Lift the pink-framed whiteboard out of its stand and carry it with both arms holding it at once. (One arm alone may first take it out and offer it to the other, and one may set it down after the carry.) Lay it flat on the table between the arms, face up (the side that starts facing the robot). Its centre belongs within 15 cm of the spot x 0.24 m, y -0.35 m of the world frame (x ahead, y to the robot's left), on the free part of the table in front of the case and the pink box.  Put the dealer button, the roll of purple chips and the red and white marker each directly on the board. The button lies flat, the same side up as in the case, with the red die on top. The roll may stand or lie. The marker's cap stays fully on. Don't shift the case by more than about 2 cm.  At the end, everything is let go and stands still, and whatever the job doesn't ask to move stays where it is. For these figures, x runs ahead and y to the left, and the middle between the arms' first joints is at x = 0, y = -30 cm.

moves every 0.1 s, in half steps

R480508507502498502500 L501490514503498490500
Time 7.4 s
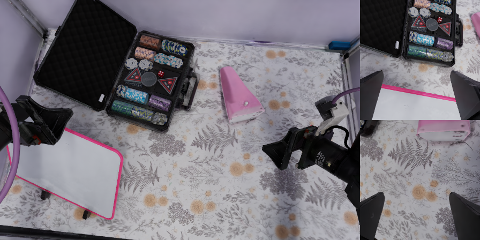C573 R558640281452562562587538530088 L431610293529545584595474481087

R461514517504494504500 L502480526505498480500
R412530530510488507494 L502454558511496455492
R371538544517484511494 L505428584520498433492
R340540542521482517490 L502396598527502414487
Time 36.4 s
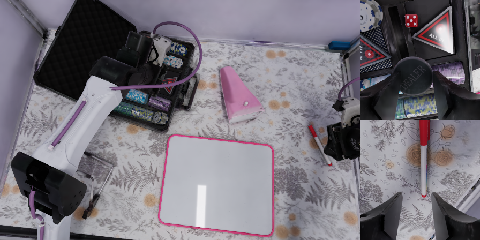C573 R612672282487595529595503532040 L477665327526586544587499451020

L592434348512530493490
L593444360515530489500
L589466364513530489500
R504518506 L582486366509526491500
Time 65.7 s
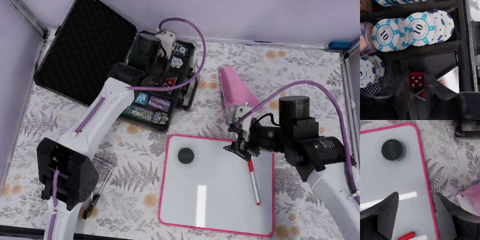C573 R528652285423559522528501596051 L483674348530573561590500457016

L500496500500500500484
L500496500500500500485
L500488500
L500480500
L502452500
L502426500
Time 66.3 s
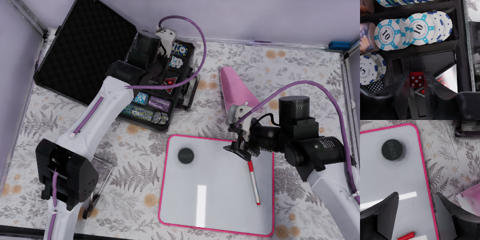C573 R528652285423559522528501596051 L483671348530573561590500457016

L510412473502502500490
L514414443500506500490
L525442386494514502490
L542434347498520502490
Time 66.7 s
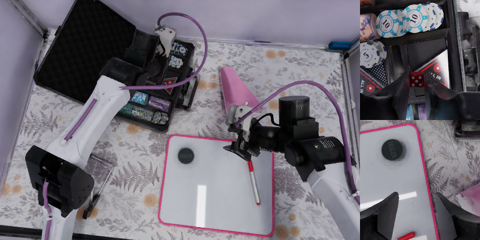C573 R528652285423560522528501596051 L482666339529577557589499455016

L563422326508528497490
L575416333517534491490
L574430339519534489490
L568450343517534489490
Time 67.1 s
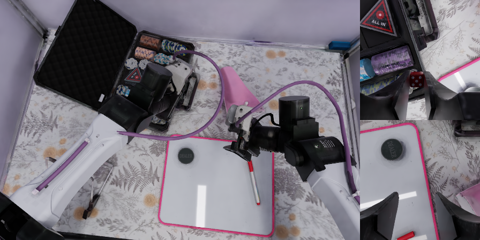C573 R529653285423560522528501596051 L491659309538577551581499441016

L566476347513532491490
L568492349511530491490
L568522373511520491490
L563548396511510491490
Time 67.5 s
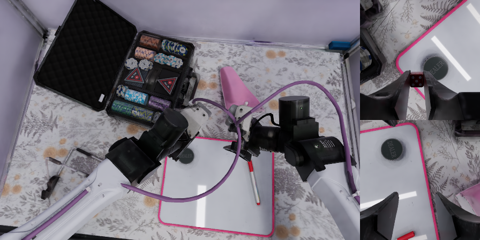C573 R529653285423560522528501596051 L501662284547577543569499428016

L538552431509500491490
L515542457511492491490
L501514484511490489490
L498492498513490489490
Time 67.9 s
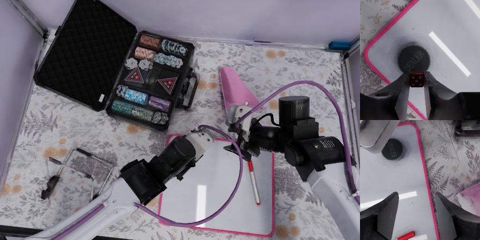C573 R529653285423560522528501596051 L503673275546578542568499427016

L504474504513492489490
L506470506513494489490
L504474502511494491490
L502480498510494493490
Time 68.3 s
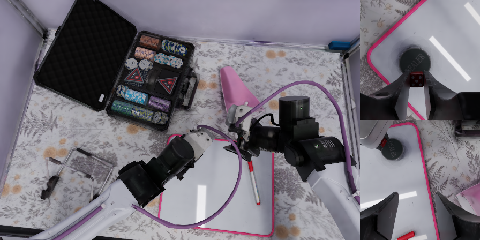C573 R529653285423560522528501596051 L503671276548576544569499427016

L500484498508496493490
L502482498508496493490
L502482500506496494490
L502486502504496496490
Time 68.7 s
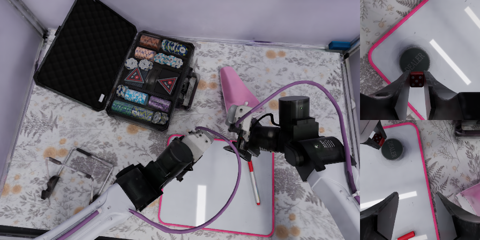C573 R529653285423560522528501596051 L503670276549574546569499428016

L502496502
L498504500
L498508498
L498508496
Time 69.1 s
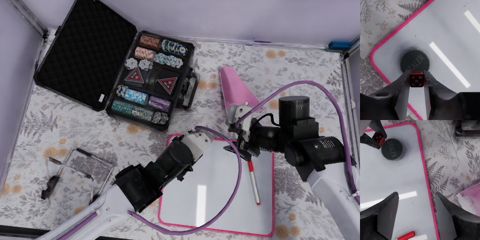C573 R529653285423560522528501596051 L503669276549573548570499429016

L498506498
L498506498
L500504498
L500504498
L500504498
L500504498
L502512504
L507520508
L511534513
L515548519
L515548517
L511542515
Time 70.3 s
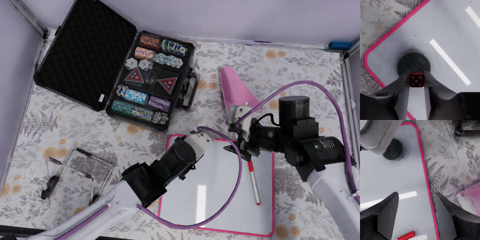C573 R529653285423560522528501596051 L504675277548574547570500429016

L509528513
L507526510
L505526510
L500528506
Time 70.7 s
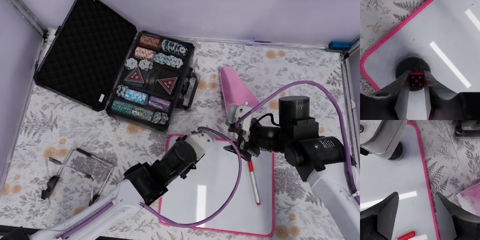C573 R529653285423560522528501596051 L505677278549573548570499429016

L500524506
L498522504
L500516506
L500516506
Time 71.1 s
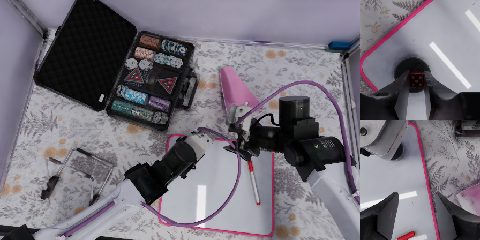C573 R529653285423560522528501596051 L505678278549573548570499429016

L498516504
L498516504
L498514504
L498508504
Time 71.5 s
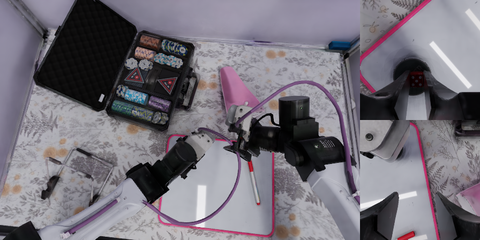C573 R529653285423560522528501596051 L506680278549573548570499429016

L498502502
hold
hold
hold
L498498500502502500524
